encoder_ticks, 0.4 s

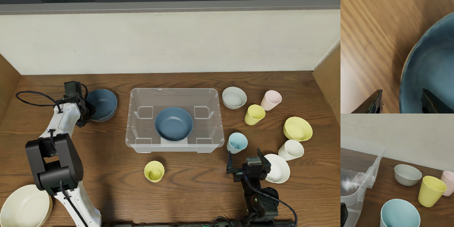R joints 0 0 1 -4 0 -14, 245 -255 182, 100 -1 -8, 1 -97 23, 93. L joints 12 119 90 -38 -7 -42, 467 379 73, 34 20 -92, 80 -57 17, 37. Camera 21 20 883, 49 -2 -87, -3 -100 1
2047,2048,2056,1997,2045,1887,93,2187,3402,3073,1614,1972,1568,37

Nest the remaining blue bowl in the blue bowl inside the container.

2047,2048,2056,1997,2045,1887,93,2187,3402,3068,1623,1974,1575,26
